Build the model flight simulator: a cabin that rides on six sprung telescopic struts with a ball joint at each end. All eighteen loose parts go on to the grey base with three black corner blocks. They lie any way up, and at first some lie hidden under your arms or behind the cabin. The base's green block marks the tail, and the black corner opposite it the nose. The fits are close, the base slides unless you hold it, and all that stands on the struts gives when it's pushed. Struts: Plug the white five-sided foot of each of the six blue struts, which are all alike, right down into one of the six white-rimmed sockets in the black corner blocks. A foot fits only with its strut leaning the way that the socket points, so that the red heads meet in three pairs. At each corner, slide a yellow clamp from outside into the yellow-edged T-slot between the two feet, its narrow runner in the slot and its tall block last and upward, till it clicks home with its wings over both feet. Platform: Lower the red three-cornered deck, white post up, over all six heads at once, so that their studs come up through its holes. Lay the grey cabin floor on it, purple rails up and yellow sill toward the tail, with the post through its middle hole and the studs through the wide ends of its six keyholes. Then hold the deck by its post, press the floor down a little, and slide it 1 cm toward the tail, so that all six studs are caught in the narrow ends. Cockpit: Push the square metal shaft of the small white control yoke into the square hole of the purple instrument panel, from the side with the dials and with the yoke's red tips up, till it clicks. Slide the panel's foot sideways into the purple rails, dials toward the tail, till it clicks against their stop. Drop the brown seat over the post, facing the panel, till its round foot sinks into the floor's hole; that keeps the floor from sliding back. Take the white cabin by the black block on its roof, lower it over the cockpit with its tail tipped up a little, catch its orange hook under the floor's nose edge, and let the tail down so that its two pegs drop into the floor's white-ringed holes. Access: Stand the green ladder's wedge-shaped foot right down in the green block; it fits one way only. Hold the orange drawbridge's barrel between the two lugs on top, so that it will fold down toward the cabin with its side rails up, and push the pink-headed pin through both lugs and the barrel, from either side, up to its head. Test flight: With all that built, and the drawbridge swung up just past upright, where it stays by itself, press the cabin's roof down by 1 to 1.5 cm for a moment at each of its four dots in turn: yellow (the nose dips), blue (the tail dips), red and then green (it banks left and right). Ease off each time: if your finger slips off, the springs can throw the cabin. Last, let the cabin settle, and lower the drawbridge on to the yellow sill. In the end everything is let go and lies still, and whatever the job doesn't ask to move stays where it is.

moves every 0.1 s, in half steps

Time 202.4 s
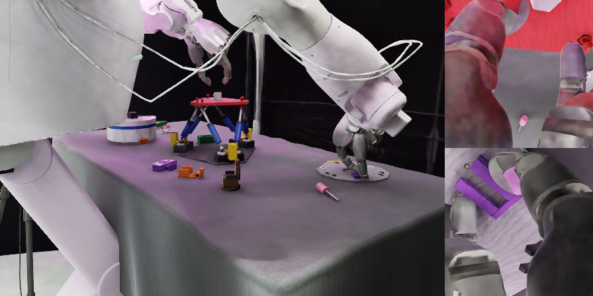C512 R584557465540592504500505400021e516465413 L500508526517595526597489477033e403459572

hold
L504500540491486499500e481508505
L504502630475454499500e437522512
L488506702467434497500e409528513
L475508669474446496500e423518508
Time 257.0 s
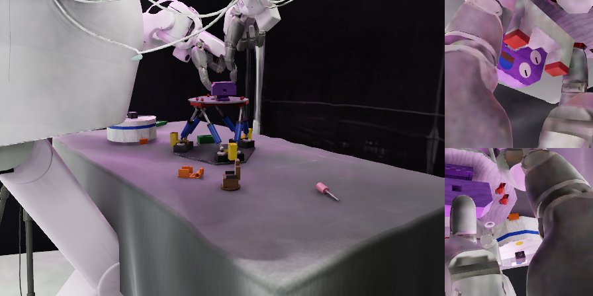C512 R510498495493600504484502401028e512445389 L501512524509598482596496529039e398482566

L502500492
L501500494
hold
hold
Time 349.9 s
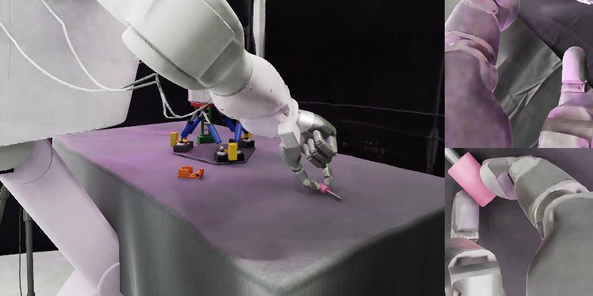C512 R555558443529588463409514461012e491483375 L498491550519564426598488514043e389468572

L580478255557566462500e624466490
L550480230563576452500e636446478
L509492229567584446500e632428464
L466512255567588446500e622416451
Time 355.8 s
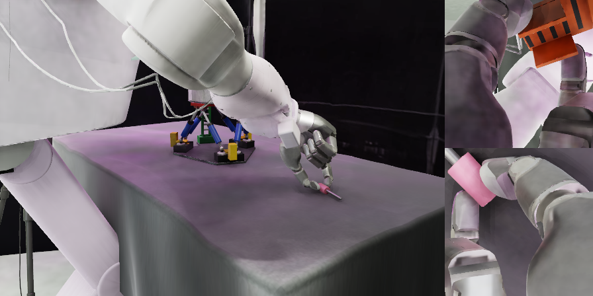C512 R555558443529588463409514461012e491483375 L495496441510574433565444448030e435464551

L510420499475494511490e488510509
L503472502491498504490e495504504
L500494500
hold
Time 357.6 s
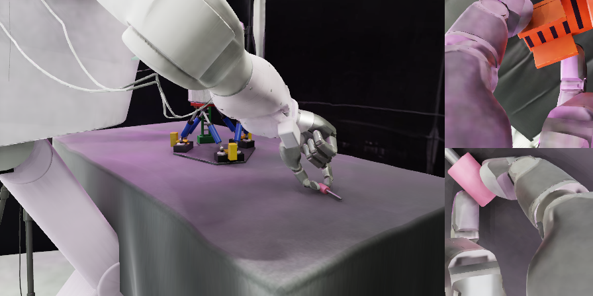C512 R555558443529588463409514461012e491483375 L510478541527539412596497528030e396475569

hold
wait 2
L492518514493498508490e492508498
L467562548475494522490e472526493
L438608582454488538490e450542487
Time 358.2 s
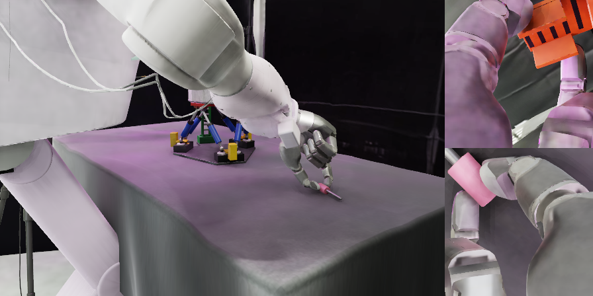C512 R555558443529588463409514461012e491483375 L505487549525529408595513530030e392479568

L414624591447486543490e437546484
L409610579453488537490e440536483
L436572550468490523490e460522488
L475528518489496507490e484508495
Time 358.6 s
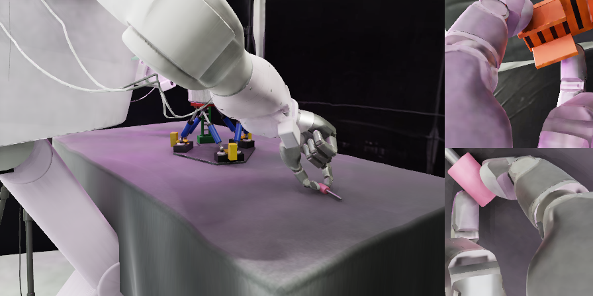C512 R555558443529588463409514461012e491483375 L490506562529507405586542529030e382486565

L496504502
hold
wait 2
L503502499497500512490
L505504499495500525490
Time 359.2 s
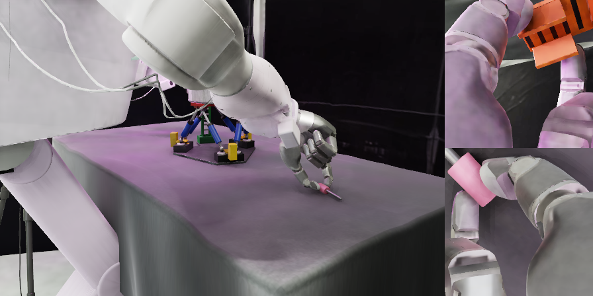C512 R555558443529588463409514461012e491483375 L490506562528507404583548528030e382485566

L503502499496500514490
L500504500
L500506500
L500506500
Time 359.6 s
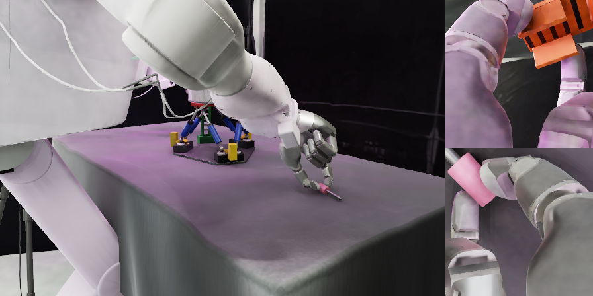C512 R555558443529588463409514461012e491483375 L491507562528507404581551528030e382485566

L504502500
L506500501
L500502500503500490490
L494504499507500481490
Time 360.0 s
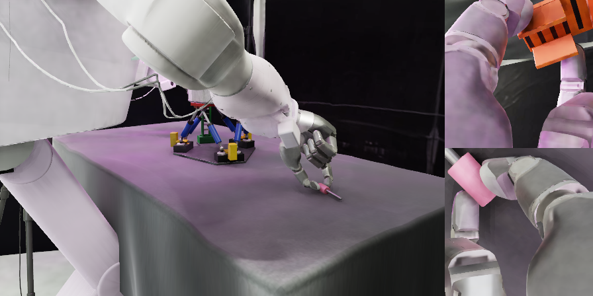C512 R555558443529588463409514461012e491483375 L491507562528508404584546529030e383486565

L494504499505500484490
L498504499502500492490
L500506500
L498508499e500494504
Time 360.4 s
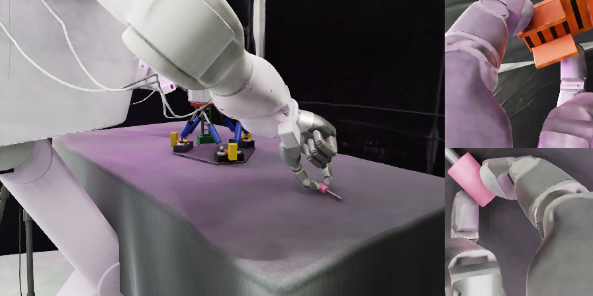C512 R555558443529588463409514461012e491483375 L490509562529508404586541529030e382487565

L498504499e500492504
L501502503
L501506503
L500506500
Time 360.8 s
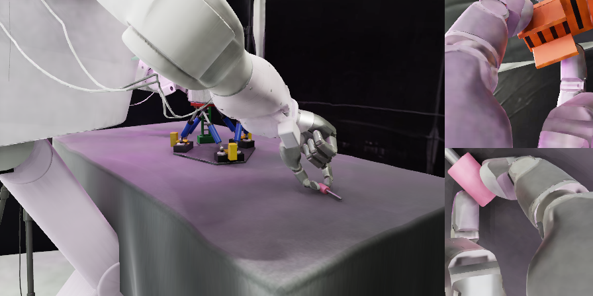C512 R555558443529588463409514461012e491483375 L490510562529508405586541529030e383486565

L500506500
L500508500
L498508499
hold
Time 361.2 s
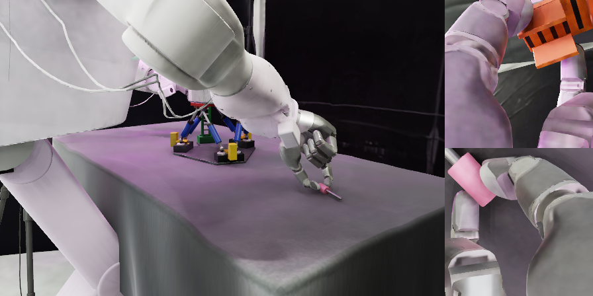C512 R555558443529588463409514461012e491483375 L490511562529508404586541529030e383486565

hold
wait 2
R500496516504498500491e502502504
R500482556513496501491e510508515
R497460607525490501491e518514532
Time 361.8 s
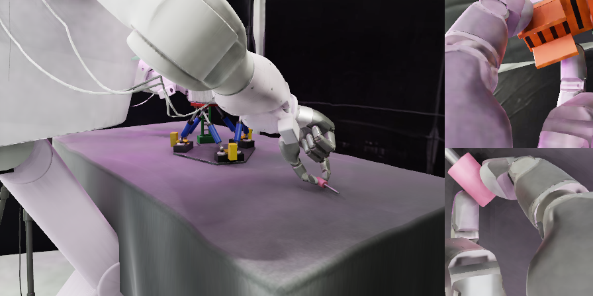C512 R555555451530591470410517460012e493484378 L490511562529508405586541529030e383486565

R495432655536484502491e528514547
R485404686541480501491e538512562
R473376703545474499491e543504572
R458354705546468497491e547494579
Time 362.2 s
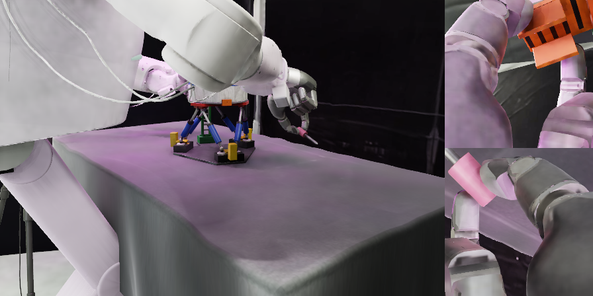C512 R550532492532595506418530452011e501485391 L490511562529508405586541529030e383486565

R443340694542464495491e547484581
R429338672538464495491e544474579
R423346643532466493491e538466573
R426368610526470492491e531464562
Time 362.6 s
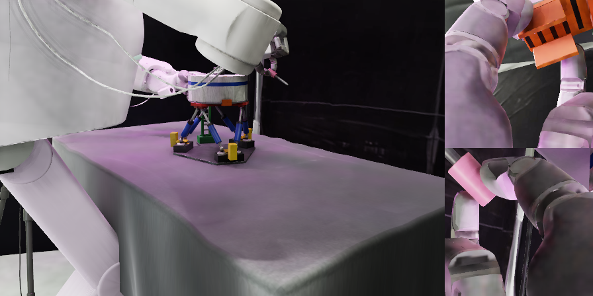C512 R535499527530587539433548443011e509480407 L490511562529508405586541529030e383486565

R436402576517476494491e522470545
R459444541509486496491e513482526
R485480514504494498491e504492509
R498498503
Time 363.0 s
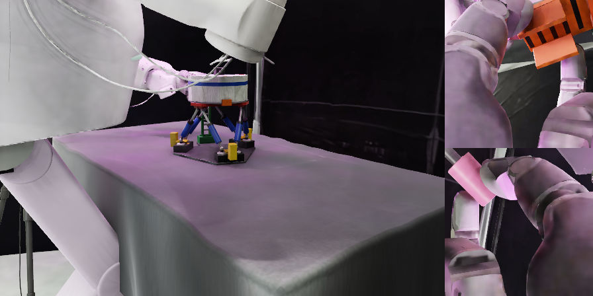C512 R528488535528584547440553441011e512476413 L490511562529508405586541529030e383486565

hold
hold
hold
R472504516497492498491e503498515
R399516554486468492491e506490552
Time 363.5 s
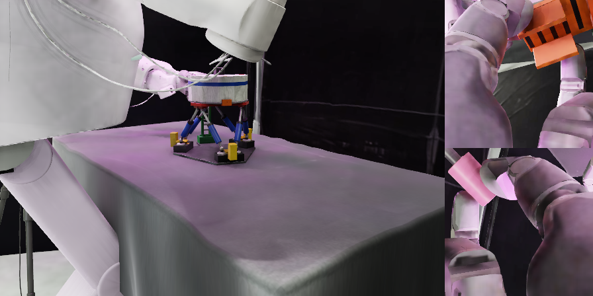C512 R522489539526585546445552435011e512475417 L490511562529508405586541529030e383486565

R318530583474442480491e508474593
R279544579467428469491e503456618
R289556547464428463491e494446617
R338556516467442462491e487446597
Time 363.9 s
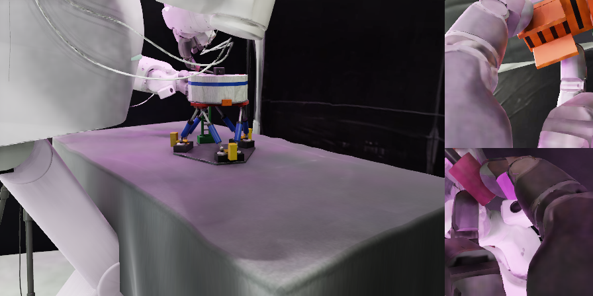C512 R482499551525589538491541409011e513467437 L490511562529508405586541529029e383486565

R407538501479466473491e489464561
R468514500493488489491e494486522
R496502500
hold
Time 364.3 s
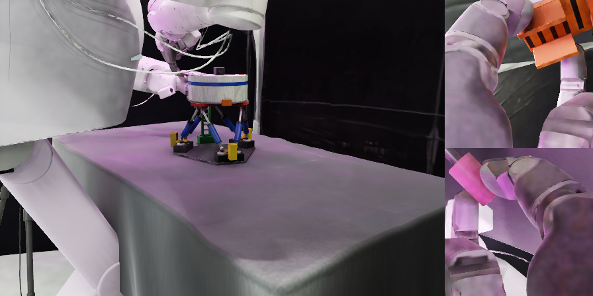C512 R471504551530589534510532406011e511462446 L490511562529508405586541529029e383486565

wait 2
R495520504497494494491e496494511
R489562510489484475491e487480539
R492588509484478460491e479468555
R499568506486482469491e481474544
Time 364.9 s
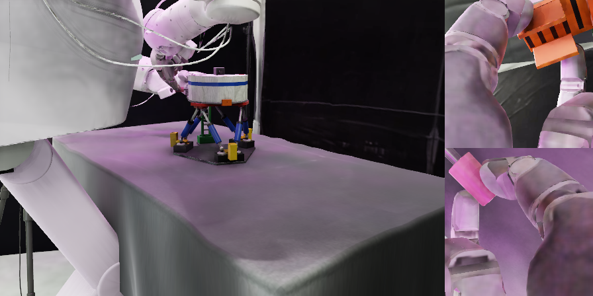C512 R470516552542585531524522406011e509459452 L490511562529508405586541529029e383486565

R501526503494492487491e492490518
hold
hold
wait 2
R503498502499500502491
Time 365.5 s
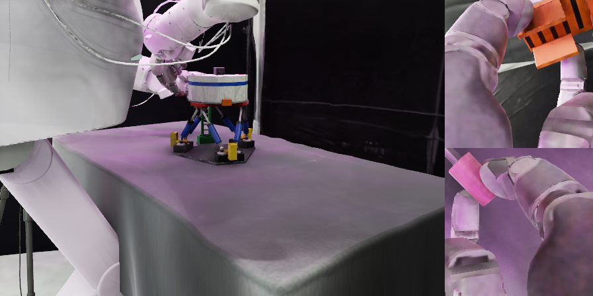C512 R470519553546584530529518406011e508457454 L490511562529508405586541529029e383486565

R506496501499498506491
R508498502
R510500503e500470507
R506500501e499466509
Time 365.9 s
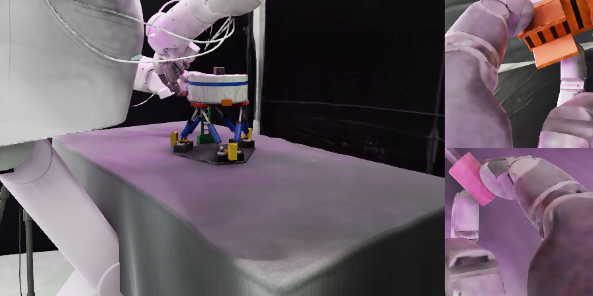C512 R472519553543585530529518406011e508454454 L490511562529508405586541529029e383486565

R507498504
R506500501
R506500501
R508500502
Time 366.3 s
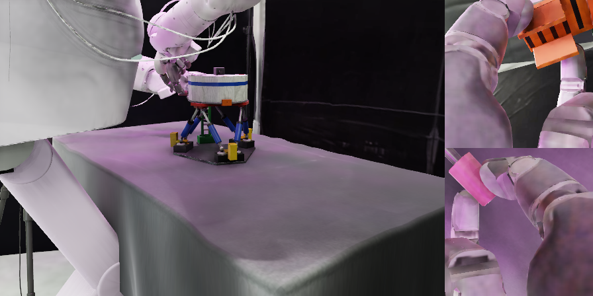C512 R473519554543585530529518406011e508453454 L490511562529508405586541529029e383486565

R508500502e498482503
R508500502e497480505
R508498502
R506500501
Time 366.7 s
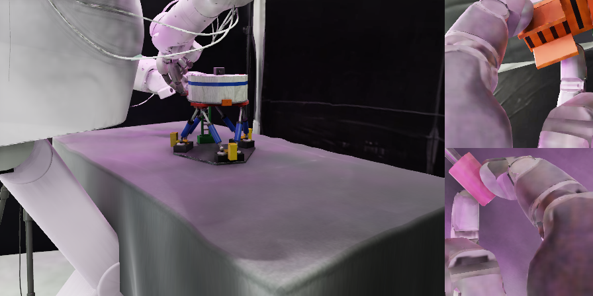C512 R474519554543585530529518406011e508450455 L490511562529508405586541529029e383486565

R506500501
R506500501
hold
hold
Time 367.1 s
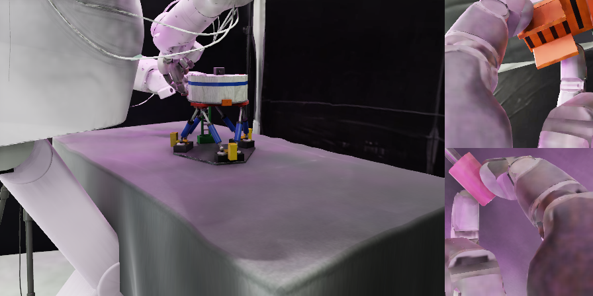C512 R475519554543585530529518406011e508450454 L490511562529508405586541529029e383486565

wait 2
R506500501
R511500504
R511500504
R508500502
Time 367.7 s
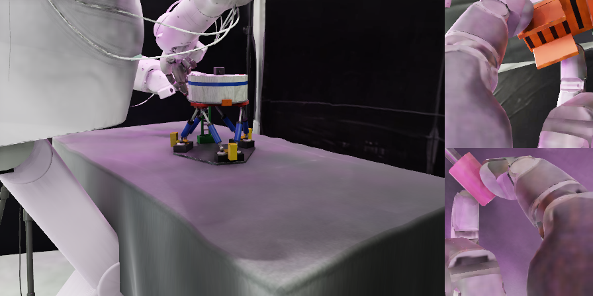C512 R477519555543585530529518406011e508450454 L490511562529508405586541529029e383486565

R509500501
R509500501
R508500502e499486502
R508500502e498486503
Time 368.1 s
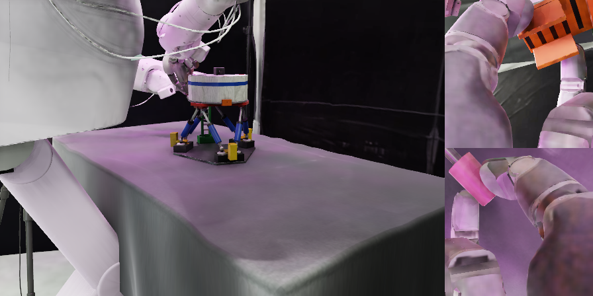C512 R479519555543585530529518406011e508448454 L490511562529508405586541529029e383486565

R508500502500498500491
R506500501
R506500501
R507500504
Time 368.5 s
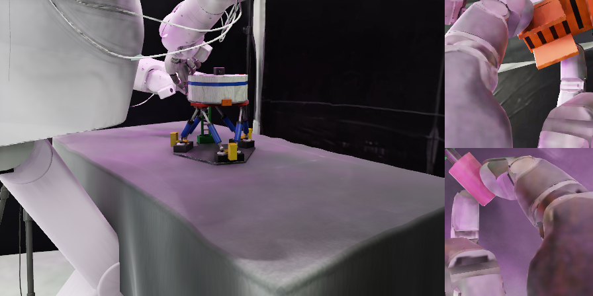C512 R480519556543585530530518406011e508448454 L490511562529508405586541529029e383486565

R507500504
R504500500
R504500500
R505500503
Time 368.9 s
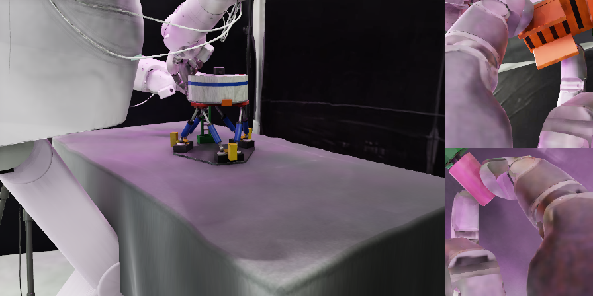C512 R481519556543585530530518406011e508448454 L490511562529508405586541529029e383486565

R505500503
R504500500
hold
hold
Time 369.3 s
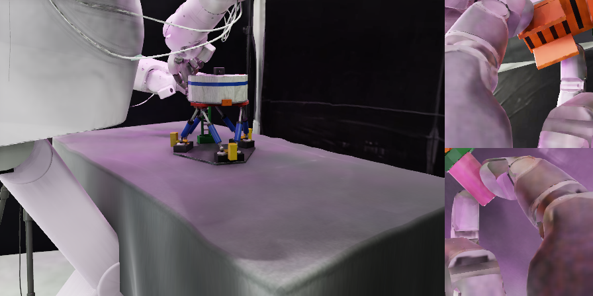C512 R482519556543585530530518406011e508448454 L490511562529508405586541529029e383486565

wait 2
R502498501500500500514
R500498500500500500509
R500498500500500500513
R498500499500500500510
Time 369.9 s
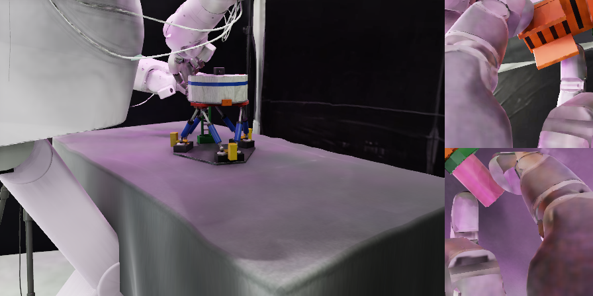C512 R482519556543585530530518406022e508448454 L490511562529508405586541529029e383486565

R497498498500500500505
R497496498
hold
hold
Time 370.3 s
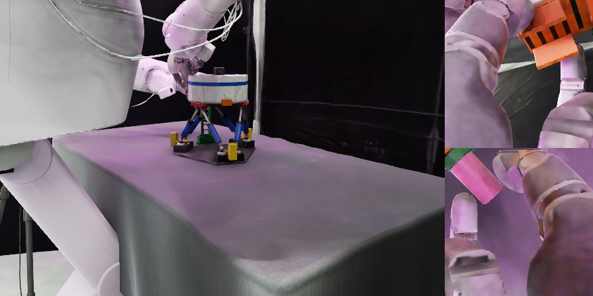C512 R482518556543585530530518406024e508447454 L490511562529508405586541529029e383486565

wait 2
R496494500
R494490499
R496494500
R497496501 L500500500500500500514
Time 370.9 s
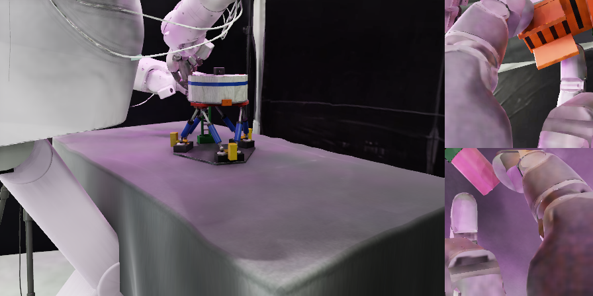C512 R481517556543585530530518406024e509447454 L490511562529508405586541529029e383486565

R496492500 L500500500500500500509
R494492499 L500500500500500500506
R494494499
R496496500
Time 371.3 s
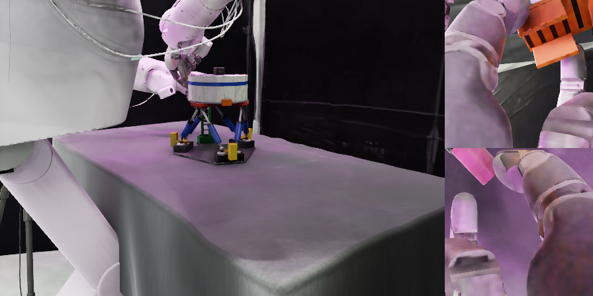C512 R480515556543585530530518406024e509446454 L490511562529508405586541529033e383486565

R497494501 L502500501500500500511
R497494498 L502500501500500500511
R497494498 L500498500500500500505
R496494500
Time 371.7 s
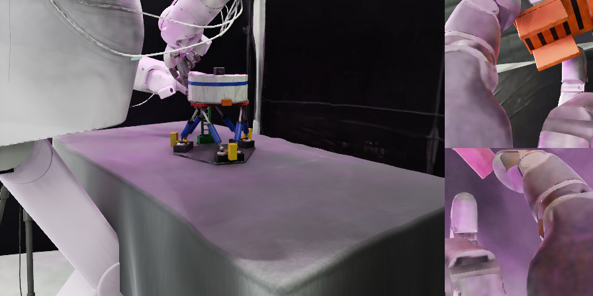C512 R479514555543585530530518406024e509446453 L490511562529508405586541529042e383486565

R496494500
R496496500
R496496500 L499500502
R496494500
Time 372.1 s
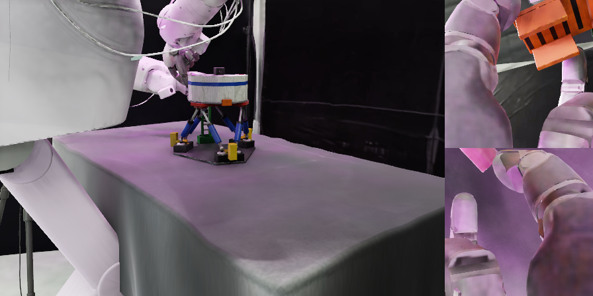C512 R479513555543585530530518406024e509445453 L490511562529508405586541529042e383486565

R496494500
R496496500 L499500502
hold
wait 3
L500486512e503498502
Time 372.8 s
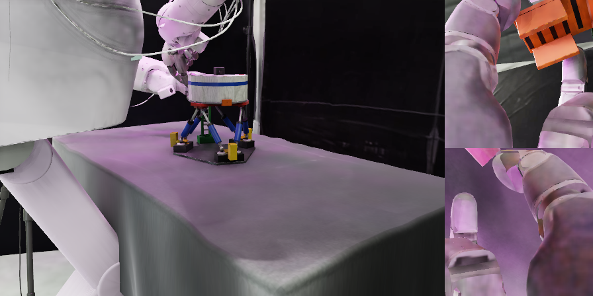C512 R478512555543585530530518406024e508445453 L490511563529508405586541529042e383486565

L501462531e506492506
L501460533e506490506
L501480514e503494502
hold
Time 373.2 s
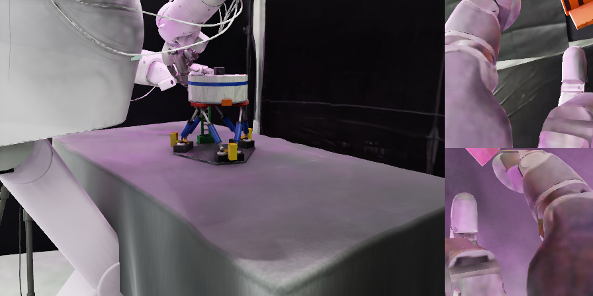C512 R478512555543585530530518406024e508445453 L490505567529508405586541529042e384485566

hold
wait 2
L506496497499500497500e507500500
L519486491498500492500e514498499
L523484488496500491500e516498500
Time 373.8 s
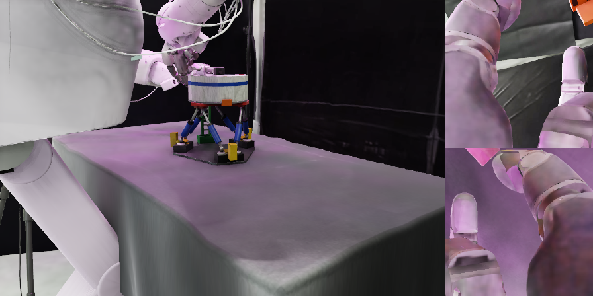C512 R478512555543585530530518406024e508445453 L492503566529505405588538529042e385485566

L510492494e509500501
hold
hold
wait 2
R504488493499502506500e507502488
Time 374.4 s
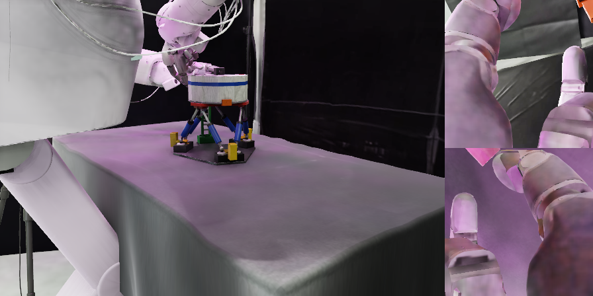C512 R478512555542586530530518406024e509445452 L493503566529504404588537529042e386485566

R517460475498506520500e524508456
R534426455497510533500e536516419
R548400435498512538500e539520395
R554394425502510536500e531520388
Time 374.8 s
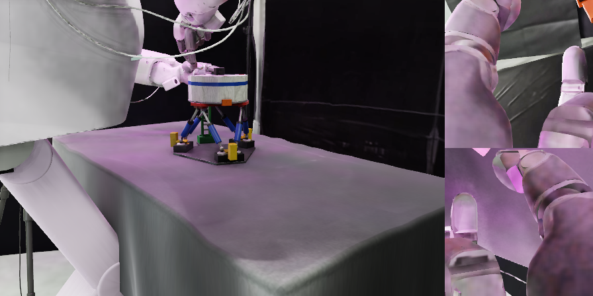C512 R483497546525593527520522405024e515448438 L493503566529504404588537529042e386485566

R552408428505506526500e520514400
R536442451504504514500e508508435
R514480480e503504476
R502498497
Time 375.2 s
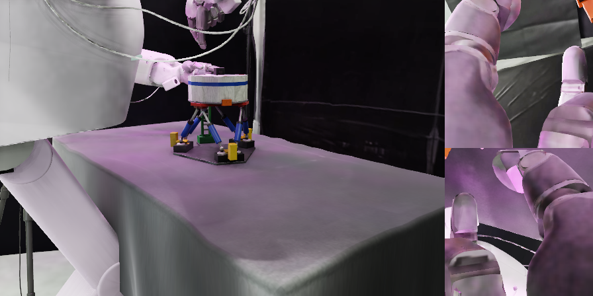C512 R490483536514595528514527405024e518450423 L493503566529504404588537529042e386485566

hold
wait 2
R509506489501500503500e500510484
R531524460503504511500e501532447
R553544427504508516500e495550406
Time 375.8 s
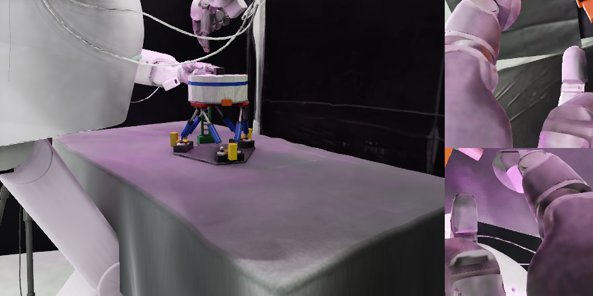C512 R495487529509595530511529405024e517454416 L493503566529504404588537529042e386485566

R565560401503510515500e482550380
R562564388501510510500e470538378
R547556397497508505500e467522395
R528536433496504502500e477508437
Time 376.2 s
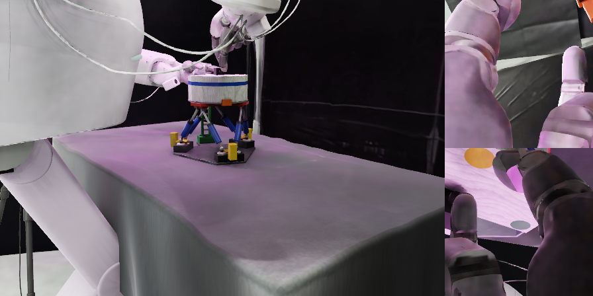C512 R506499508504596529503529404024e512461394 L493503566529504404588537529042e386485566

R511512474e489502475
R503502495
hold
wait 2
R500506500
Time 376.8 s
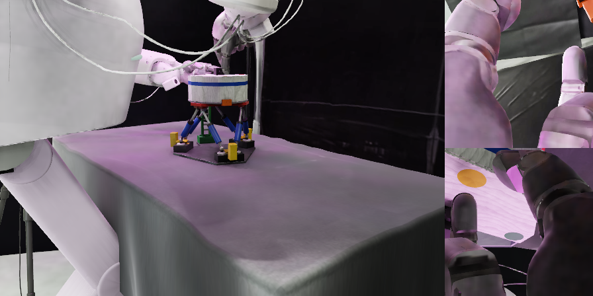C512 R506500507504596529503529404024e511462391 L493503566529504404588537529042e386485566

R500512500
R500514500
R500512500
R500508500
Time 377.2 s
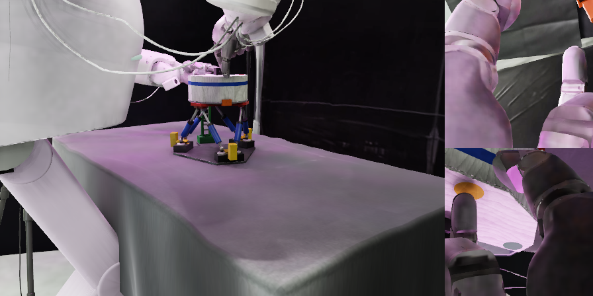C512 R506502506504596529503529404024e511462391 L493503566529504404588537529042e386485566

R500506500
R502508501
R502508501
R499506502
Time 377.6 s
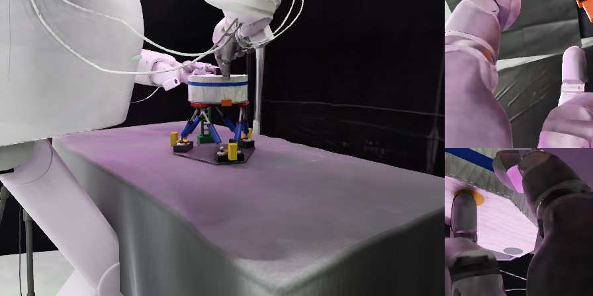C512 R507504506504596529503529404024e511462391 L493503566529504404588537529042e386485566

R499508502
R500508500e503490499
R498508499e503488499
R501508498
